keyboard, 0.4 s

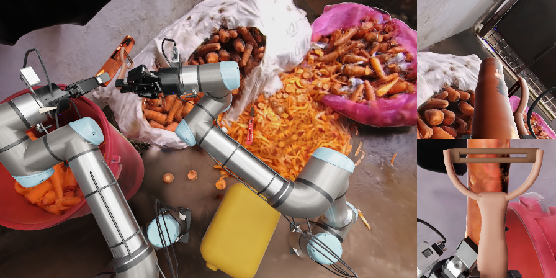R -244 604 313, -99 9 -6, 9 99 -10, 24. L -302 605 339, 67 37 65, 66 -70 -27, 42. Camera 1226, -1 97 26, 100 1 0

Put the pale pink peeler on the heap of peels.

R> d16 r5 w1 x24 L> x40
